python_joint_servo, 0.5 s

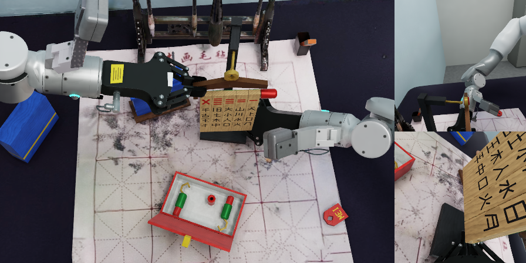R joints 65 35 -104 -61 23 -30 9, 538 -41 37, 38 82 -42, 76 -2 64, 0. L joints -92 38 117 -69 -88 -16 -59, 491 29 244, -3 -97 -24, -100 3 1, 8. Camera 164 52 808, 41 -3 -91, -6 -100 0
right.servo_j([1.137, 0.604, -1.820, -1.061, 0.405, -0.520, 0.163])
right.gripper.move(0.000)
left.servo_j([-1.613, 0.670, 2.036, -1.207, -1.529, -0.279, -1.028])
left.gripper.move(0.008)

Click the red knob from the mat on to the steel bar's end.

right.servo_j([1.117, 0.540, -1.817, -0.987, 0.411, -0.534, 0.162])
left.gripper.move(0.000)
